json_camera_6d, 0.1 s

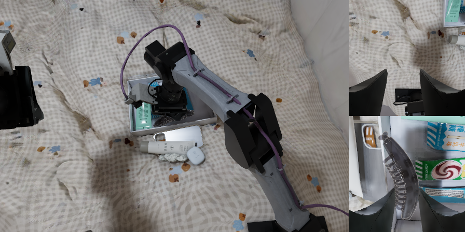R 4 -7 818, -19 55 81, -14 -84 53, 32. L -287 -4 510, -3 -15 99, 100 -7 2, 47. Camera 810, -2 -36 -93
{"right": {"position": [0.004, -0.007, 0.818], "rotation": [-0.972, 0.008, -0.236, -0.136, -0.837, 0.530], "gripper": 0.032}, "left": {"position": [-0.287, -0.004, 0.510], "rotation": [-0.069, -0.987, -0.148, 0.997, -0.072, 0.018], "gripper": 0.047}}

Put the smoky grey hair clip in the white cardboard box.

{"right": {"position": [-0.003, 0.001, 0.845], "rotation": [-0.952, 0.034, -0.304, -0.197, -0.828, 0.526], "gripper": 0.000}, "left": {"position": [-0.287, -0.005, 0.510], "rotation": [-0.070, -0.986, -0.149, 0.997, -0.073, 0.019], "gripper": 0.046}}
